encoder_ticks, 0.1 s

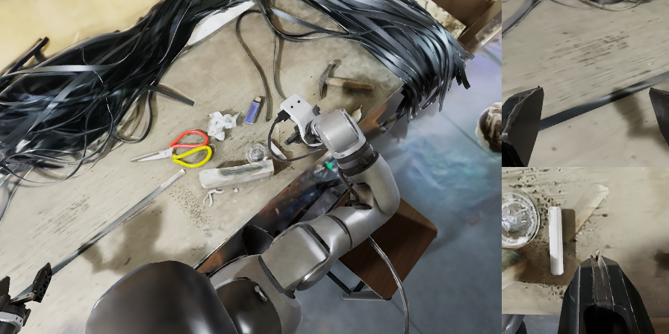R joints 8 -64 -38 -18 47 92 30, 187 -344 57, 37 6 -93, 2 -100 -6, 2. L joints -19 51 32 -24 6 81 -74, 290 276 116, 71 -34 -62, -36 -93 9, 80. Camera 49 -93 711, 22 -18 -96, -63 -77 0
2135,1314,1611,1846,2580,3091,2391,2,1830,2630,2410,1778,2111,2965,1203,80

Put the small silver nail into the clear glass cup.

2044,1274,1720,1868,2629,3093,2396,0,1830,2630,2410,1778,2111,2965,1203,80
